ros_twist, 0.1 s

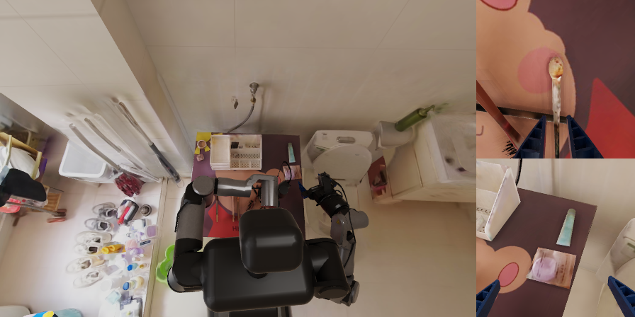R 343 -301 166, 78 25 -57, 29 -96 -2, 101. L 276 -108 55, 7 -10 -99, -82 -58 0, 18. Camera 36 49 1273, 37 -2 -93, -7 -100 -1

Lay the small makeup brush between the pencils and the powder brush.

right_twist: {linear: {x: 0.000, y: 0.000, z: 0.000}, angular: {x: 0.00, y: 0.00, z: 0.00}}
right_gripper: {position: 0.101}
left_twist: {linear: {x: 0.006, y: -0.007, z: -0.054}, angular: {x: 0.00, y: 0.00, z: 0.00}}
left_gripper: {position: 0.018}
